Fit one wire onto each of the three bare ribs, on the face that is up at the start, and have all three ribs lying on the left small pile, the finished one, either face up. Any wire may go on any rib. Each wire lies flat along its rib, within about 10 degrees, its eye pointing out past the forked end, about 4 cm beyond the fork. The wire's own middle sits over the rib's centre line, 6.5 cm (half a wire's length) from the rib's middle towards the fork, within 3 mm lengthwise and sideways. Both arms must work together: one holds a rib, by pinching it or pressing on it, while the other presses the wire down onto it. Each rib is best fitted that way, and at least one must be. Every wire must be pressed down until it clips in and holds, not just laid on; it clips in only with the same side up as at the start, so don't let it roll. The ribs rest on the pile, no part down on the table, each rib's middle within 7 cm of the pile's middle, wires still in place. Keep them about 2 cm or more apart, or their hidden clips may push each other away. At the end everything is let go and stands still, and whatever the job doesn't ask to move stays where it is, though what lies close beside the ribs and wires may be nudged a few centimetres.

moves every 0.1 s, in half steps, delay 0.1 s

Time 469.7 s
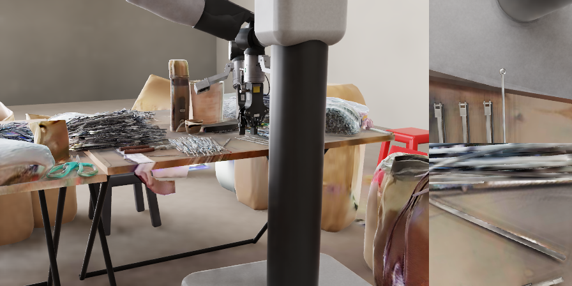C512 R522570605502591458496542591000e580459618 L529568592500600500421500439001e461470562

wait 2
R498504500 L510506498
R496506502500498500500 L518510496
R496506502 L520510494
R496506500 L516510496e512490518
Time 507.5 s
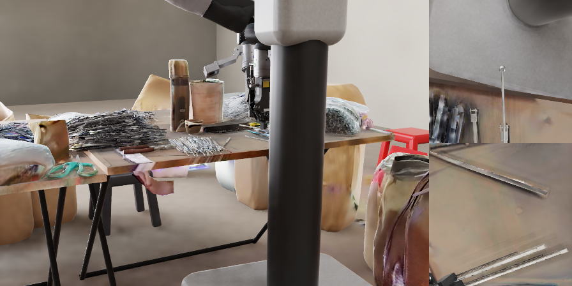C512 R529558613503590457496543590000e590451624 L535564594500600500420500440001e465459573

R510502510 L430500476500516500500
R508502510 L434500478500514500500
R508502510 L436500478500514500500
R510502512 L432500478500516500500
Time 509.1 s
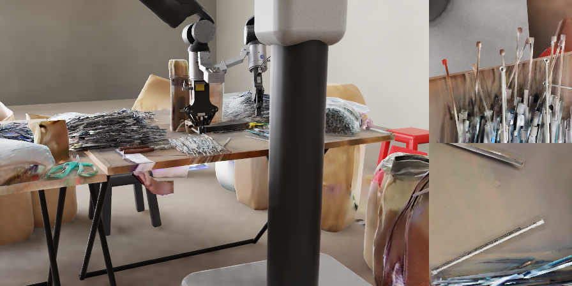C512 R535558619502590457496543590000e592448625 L492565580501600500404501471001e438445553

R508502506 L488518496
R508502506 L490520498e500518490
R508502506 L492520498e502520490
R506502508 L494518500
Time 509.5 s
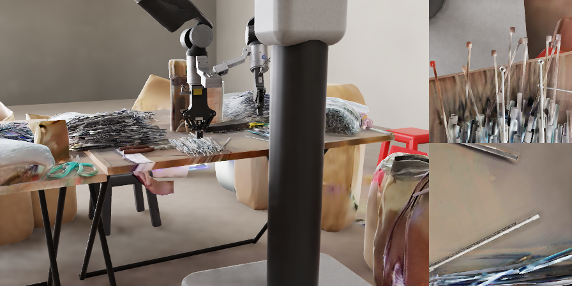C512 R536559620502590457496543590000e592448625 L491568580501600499404501471001e438446553

R506502508 L492516500
R504502506 L494512502
R504502502 L494512502
R502502502 L496508502500500502514
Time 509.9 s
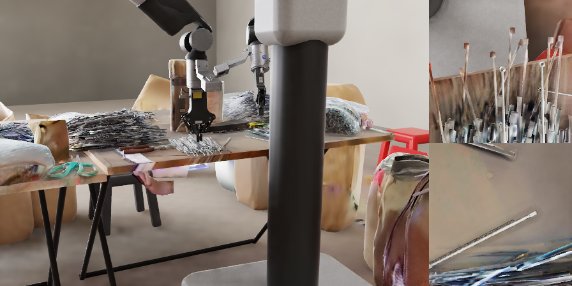C512 R537559621502590457496543590000e592448625 L491570580501600499404501470001e438448552

L494504500500500502507
L494502502
L494502500
L494502500
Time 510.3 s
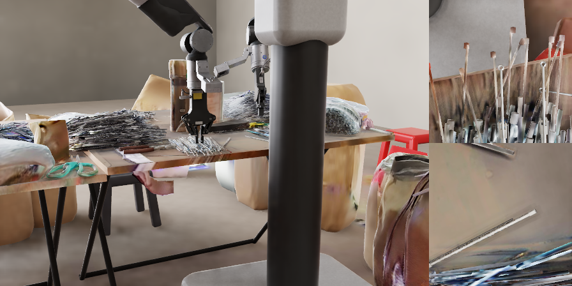C512 R537559621503590457496543590000e592448625 L491571580501600499404501471007e438448552

L494502500
L496502500
L496502500
L496502500
L496502500
L496502500
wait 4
L500482500500494500500
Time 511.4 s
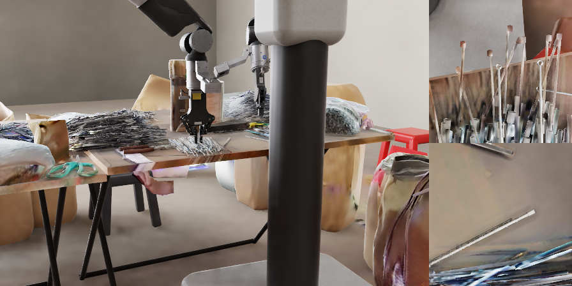C512 R537559621503590457496543590000e592448625 L490571580500600499404500471007e438448552

L500464500500488500500
L500456496502476498500
L494460488502466498500
L484476476500462498500
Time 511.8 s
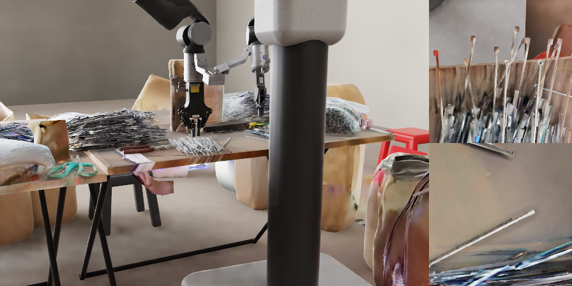C512 R537559621503590457496543590000e592448625 L488565579499600499410499457007e435446548

L480486472500462498500
L478496466500462498500
L478498466500462498500
L478500466500462498500
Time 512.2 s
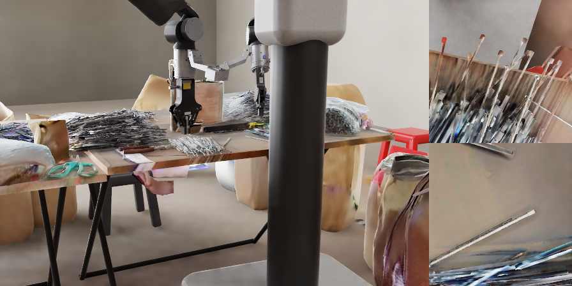C512 R537559621503590457496543590000e592448625 L481564573499600499426499433006e431444538

L478500468500462498500
L478500466500462498500
L478498468500462498500e492498442
L478498466500462498500e494498444
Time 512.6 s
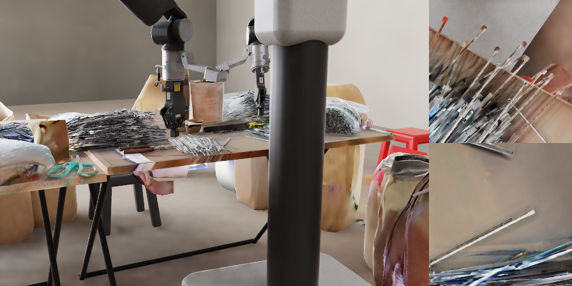C512 R537559621503590457496543590000e592448625 L475564567499600499448499415006e429443529

L478500466500462498500
L478502468500462498500
L478502470500462498500
L480502472500466498500
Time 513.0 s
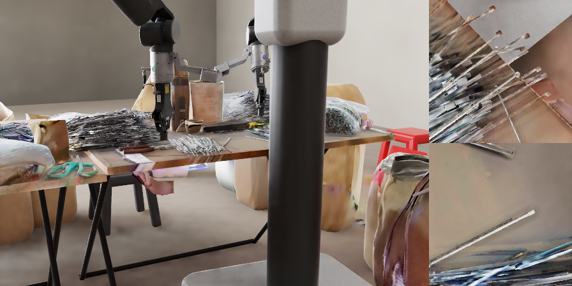C512 R537559621503590457496543590000e592448625 L468565560500600499475499403006e428442519

L484504476500472498500
L488504482500476500500
L492502492500486500500
L494504494502490500500
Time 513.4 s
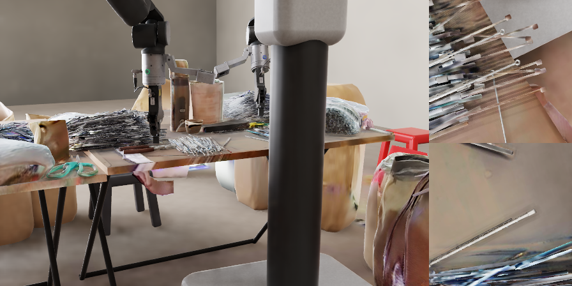C512 R537559621503590457496543590000e592448625 L465566556500600499494499400006e428440514

L492506494502488500500
L490506490500486500500
L490506494500486500500
L490508494500488500500
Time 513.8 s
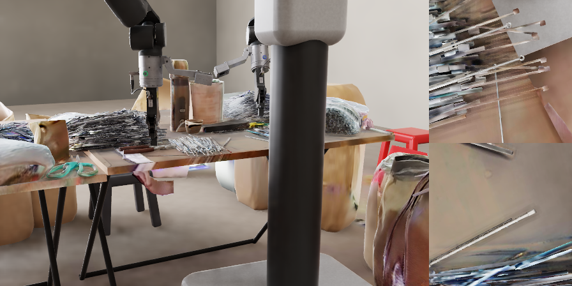C512 R537559621503590457496543590000e592448625 L463567554501600500503500400006e428440512

L490508494500488500500
L494504496500492500500
hold
hold
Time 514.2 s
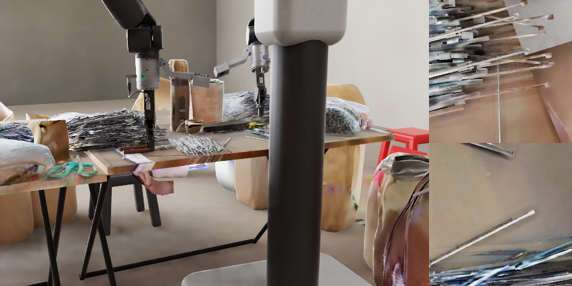C512 R537559621503590457496543590000e592448625 L462568553501600499509499400006e428440512

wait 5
L504510502
L510518504500502502500
L510514502
L508514500
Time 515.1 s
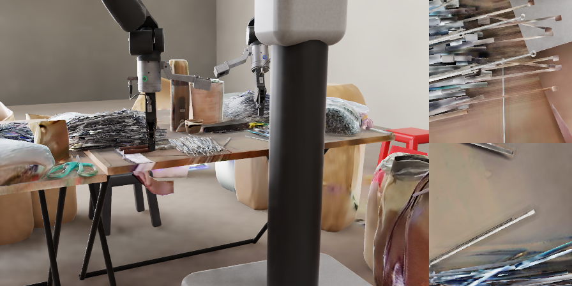C512 R537559621503590457496543590000e592448625 L463570554500600500509500400006e428442513

L504516500
L506514498
L504512498
L502514498
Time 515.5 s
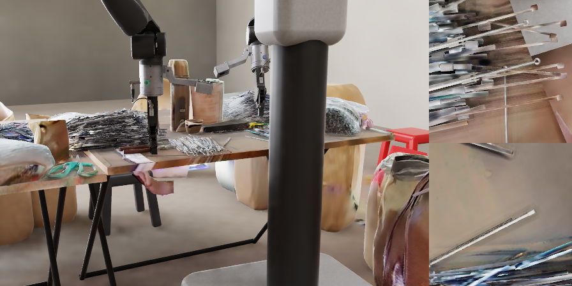C512 R537559621503590457496543590000e592448625 L463573554500600500509500400006e428444515

L502512498
L502510498
L504508498
L504506498
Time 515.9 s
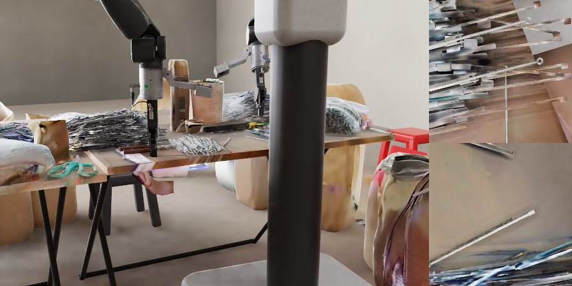C512 R537559621503590457496543590000e592448625 L463575554500600500509500400006e429445516

L502504498500502498495
L504502496500502498495
hold
hold
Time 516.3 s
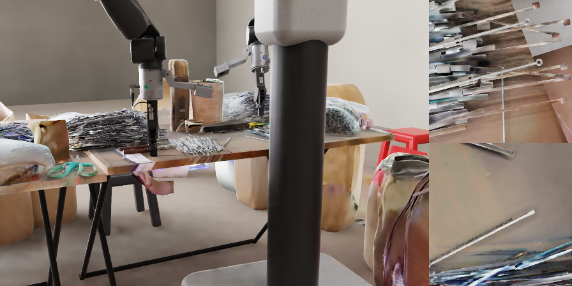C512 R537559621503590457496543590000e592448625 L463575554500600500509500400001e429445516

L502498498
L502496498500500500509
L504498498
L506498500
L508498500
L508498500
L506498500
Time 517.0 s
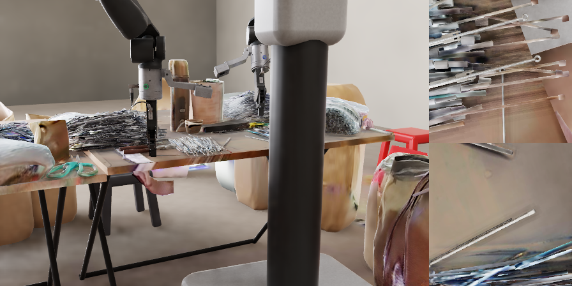C512 R537559621503590457496543590000e592448625 L463575554500600500509500400001e429445515

hold
hold
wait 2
R498502498 L498498500498500504500
R498504496 L496494500498500508500
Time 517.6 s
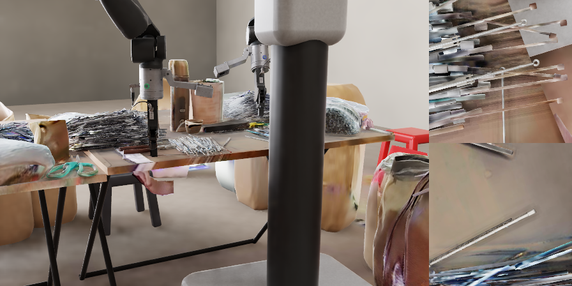C512 R537559621503590457496543590000e592448625 L463574553499600500509500400001e429445515

R496506492 L484494498500500506500
R494506492 L466496494500500504500
R490506490 L452492490498498510500
R490506490 L442488490498496518500
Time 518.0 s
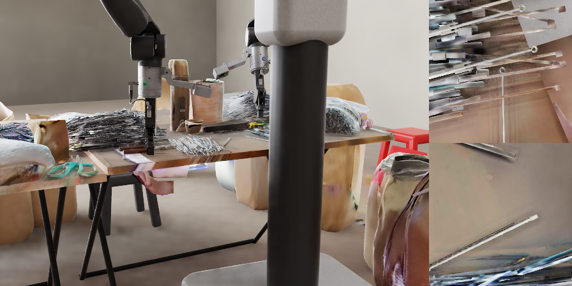C512 R536560620503590457496543590000e591449625 L458573553494600499509500400001e428443514

R492506488 L454474492498498512500
R492508490 L474462492
R492508488 L496460504500506500500
R490506490 L518462512500512500500
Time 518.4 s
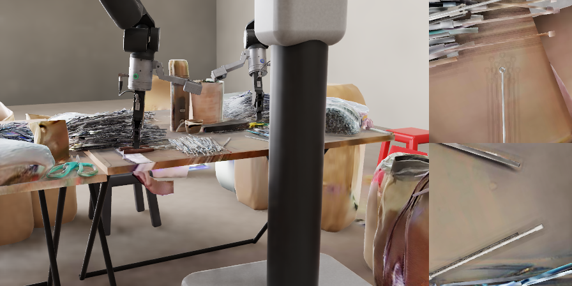C512 R535562618503590457496543590000e590451624 L452567552489599498508499400001e428440512

R492506490 L542474526500518498500
R492506492 L554484534500520498500
R494504492 L552492532500516498500
R494502494 L554496532500516498500
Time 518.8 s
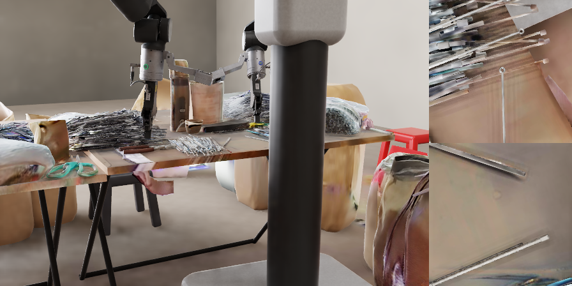C512 R534563616503590457496543590000e589452623 L460563557491600500496499400001e428440514

R494504494 L556498536498518498500
R494504494 L564498540500520498500
R496502496 L538498528500512500500e506524524
R496502496 L538498524500512498500e508524524
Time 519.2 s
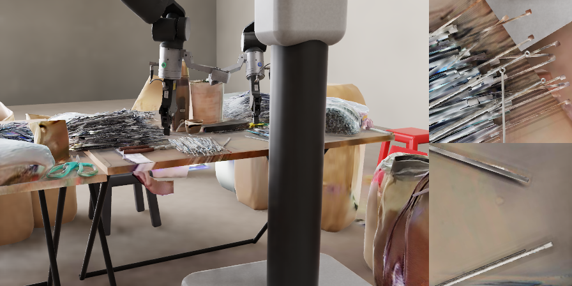C512 R533564615503590457496543590000e589453623 L472562564492600500483499402001e429445524

R494504494 L552500532500516498500
R494504492 L560498540500520498500
R496502496 L532500528500512500500
R496502496 L528502528500512502500
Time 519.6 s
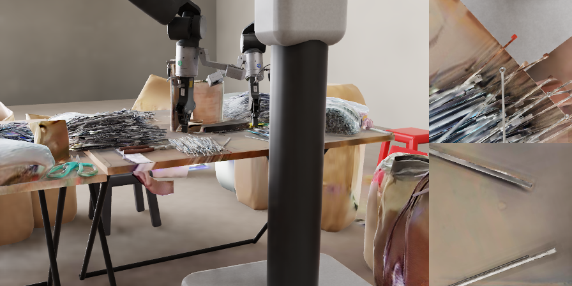C512 R532565614503590457496543590000e588453623 L483562570495600501471499404001e432450532

R494504494 L542502534498516502500
R494504492 L556502542500518500500
R496502496 L530502530500510500500
R496502498 L530502528500512500500
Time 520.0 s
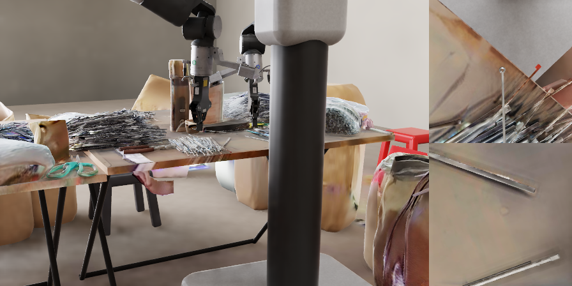C512 R531566613503590457496543590000e588454622 L492562575495600500462499408001e435453541

R494504496 L542504536500516500500
R494506494 L556504542500520500500
R496504496 L530504530500510500500
R496502496 L534506530502510500500e524516530
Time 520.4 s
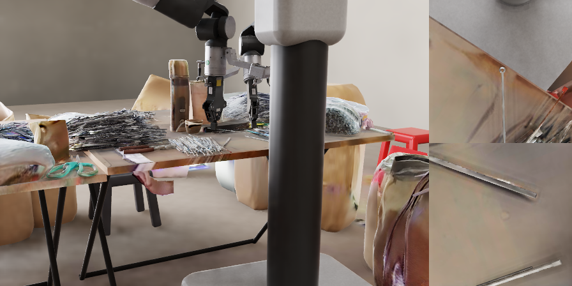C512 R531567613503590457496543590000e587455622 L502562580497600500451498413001e440456549

R496502496 L546510532500514500500
R494504494 L562512536500518500500
R496502496 L534508526500510500500
R496502498 L534508524500512500500
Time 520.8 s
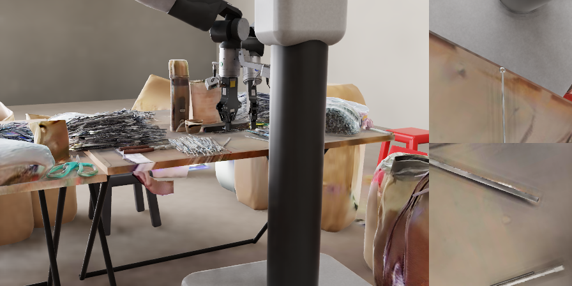C512 R530567612503590457496543590000e586455621 L512563585498600501442499419001e447459557

R496504498 L546512530500516500500
R496504496 L560512536500518500500
R498502498 L534510524500510502500e536500538
R498502500 L534508524500508500500e536496536
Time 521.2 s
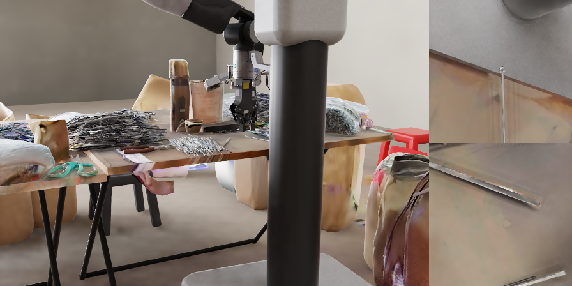C512 R530568611503590457496543590000e586456621 L522565590499600500432500426001e455461564

R498504500 L534510530500512502500
R498504498 L540508530500512500500
L530508522500510500500
L514506516
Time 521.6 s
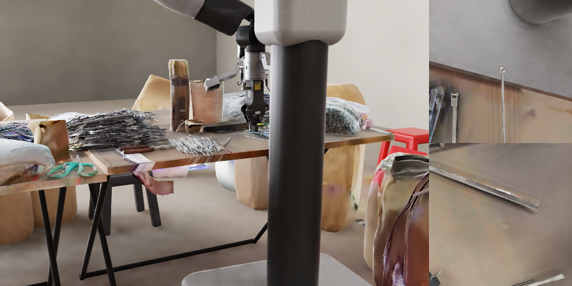C512 R529569611503590457496543590000e585457621 L531566594500600500426500433001e462461570

R500502500 L510506514500502502500
R500504500 L512506514500504502500
R502504498 L514506514e522492518
L510504512500502502500e518492516
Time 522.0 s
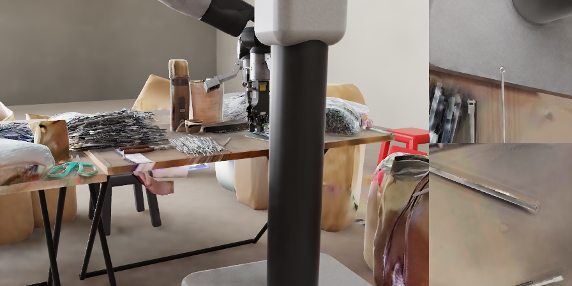C512 R529569611503590457496543590000e585457620 L535567596501600499423500436001e466462572

R500502500 L504504516502504502500
R500504500 L504504512
L506504512502502502500
L508504512
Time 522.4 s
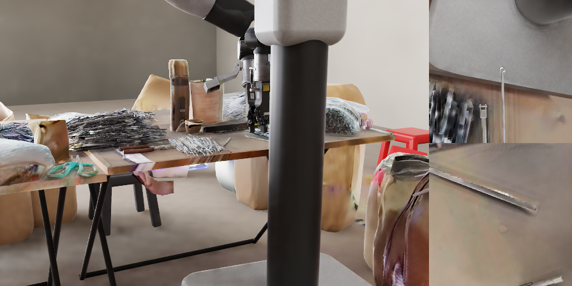C512 R529570611503590457496543590000e585457620 L537567597501600500422500438001e469461574

L502506508
L496504504
L494504504
L494502504
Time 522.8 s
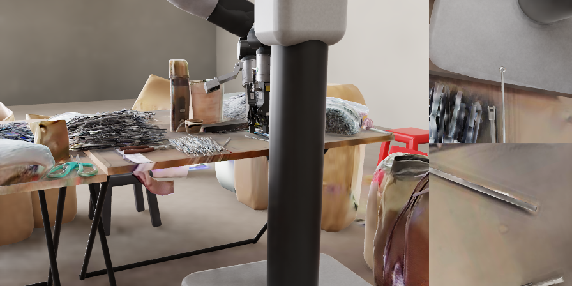C512 R529570611503590457496543590000e585457620 L538567598501600500421501439001e470461575

L494502504
L494502504
L496502504
hold
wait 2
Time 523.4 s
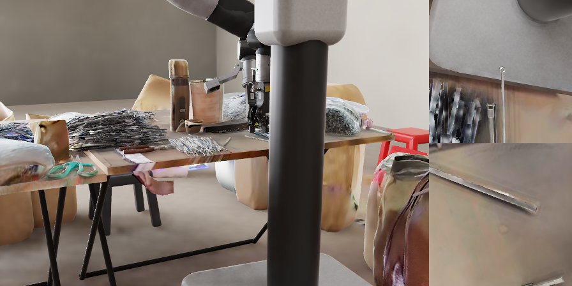C512 R529570611503590457496543590000e585457620 L538568598500600500421500438001e471462575

R500504500502500502500 L510508500498502500500
R500508500 L518514498
R502506498 L514510496
R500504502 L510508496
R500506504 L508510498
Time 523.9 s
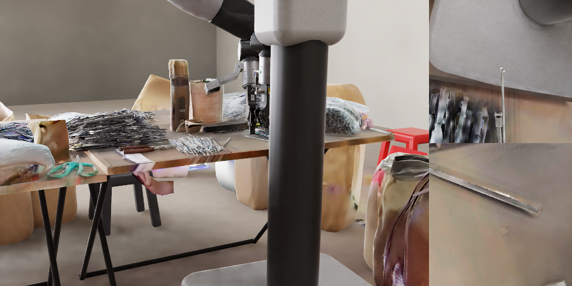C512 R530571611502591458496542590000e585458620 L540570598500600499421499439001e473463575

R500506502 L508510498
R500506498 L502510500
R500506500 L500508500
R500508500 L500508498
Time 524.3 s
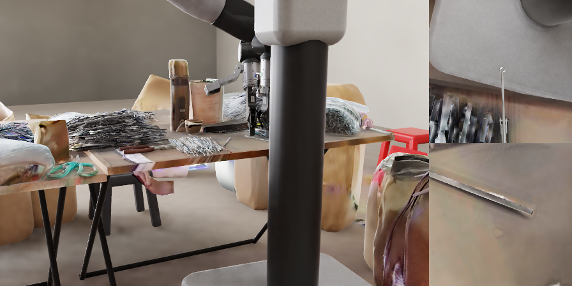C512 R530572611502591458496542591000e585459619 L541571598500600499421499439001e474464575

R500508500 L502508498
R500508498 L502506498
R500504500 L500504500
L500504500
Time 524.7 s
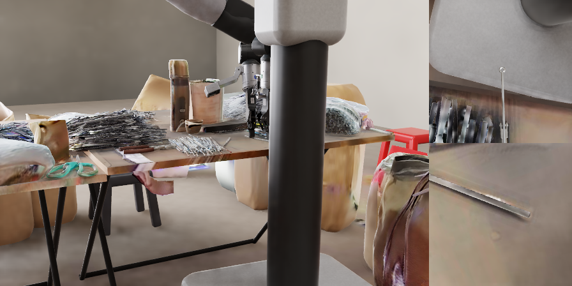C512 R529573611502591458496542591000e584459619 L541572598500600499421499439001e475465575

L500508500
L500510500
L502508500
L502506500e498512490
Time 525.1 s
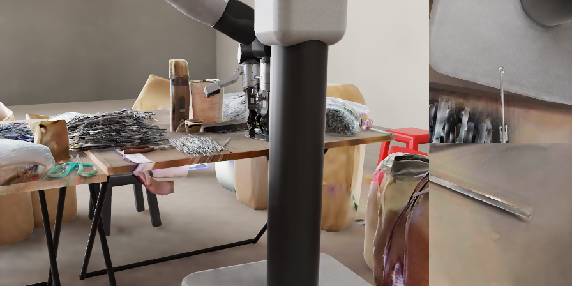C512 R529573611502591458496542590000e584459619 L541574598500600499421499439001e475465575

L502506500e498510490
Re504510496 L502504500
Re504510496
hold
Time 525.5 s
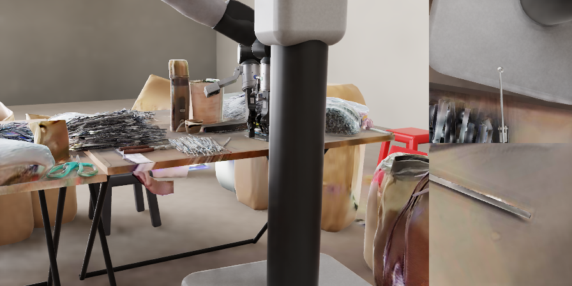C512 R529573611502591458495542591000e584460619 L541574598499600499421499439001e475466574

hold
hold
R502504500
R502504500
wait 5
R502496500
R502490500 L500504500
R504478504 L500498500
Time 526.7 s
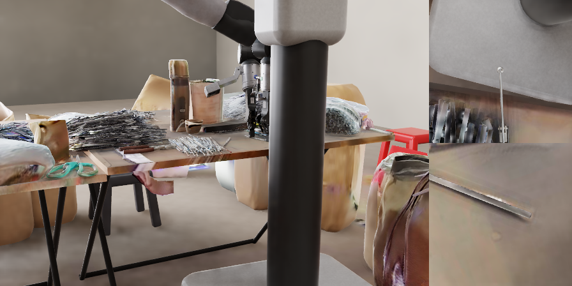C512 R530573611502591458495542591000e585460619 L541574598499600499421499439001e475466574

R504468512 L500492500
R508456520 L500478500
R512448524 L502466498
R512444526 L506456498
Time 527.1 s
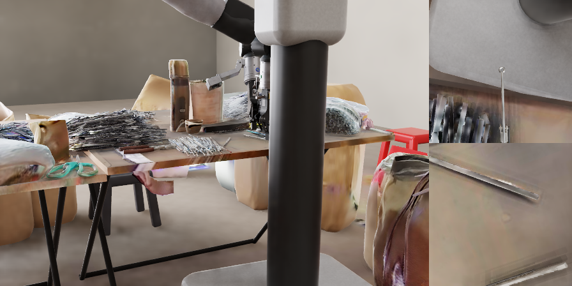C512 R531566613502591458495542590000e589456622 L540572598499600499421499439001e474465574

R512444524 L506450498
R506464514 L506466500
R500486508 L506486500
L504496498
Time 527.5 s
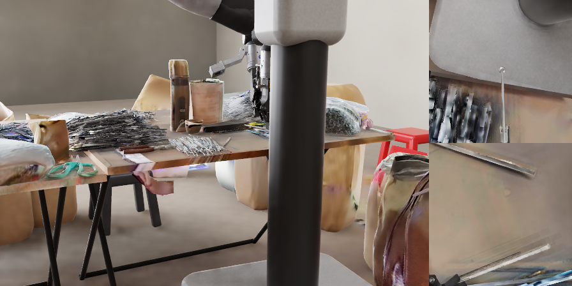C512 R533558616502591458496542591000e593450625 L541565598499600499421499439001e472462575

L504496498
L502498498
hold
hold
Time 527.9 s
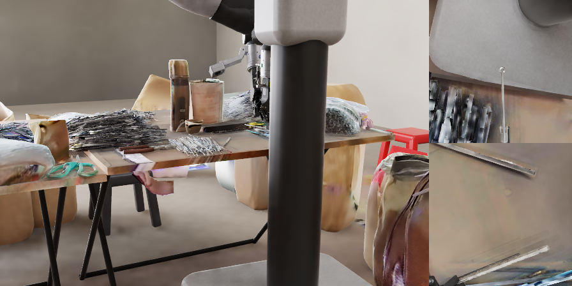C512 R533558616502591458496542591000e593450625 L541565598500600499421499439001e471462575

hold
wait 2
R502498500500500500540 L482498492500504500500
R506496502500500500540 L462498486500510500500
R506494504500500500528 L440500480502514500500
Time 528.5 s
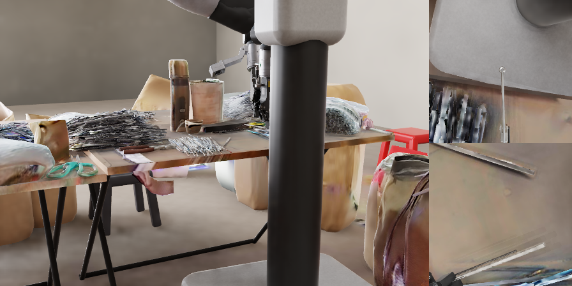C512 R533558616502591458496542591021e593450625 L539564597500600499419500441001e469461575

R506494504500500500509 L432500476502516500500
R506496502 L438500476500514500500
R506496502 L440500478500514502500e458468490
R508494502 L434500476500516502500e456464486
